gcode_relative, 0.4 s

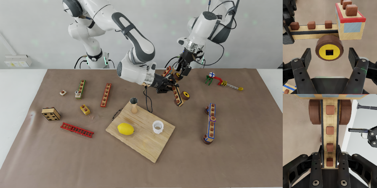R 467 152 168, -5 87 -50, -17 48 86, 32. L 381 184 186, 16 -24 -96, -99 -3 -16, 70. Camera 1043 -50 897, -59 1 -81, 1 100 1

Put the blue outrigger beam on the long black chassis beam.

T1 G91 G1 X-0.4 Y0.0 Z-0.2 A0.0 B0.0 C0.0 S0.2
T2 G91 G1 X72.7 Y64.5 Z17.0 A4.4 B5.0 C9.2 S69.7
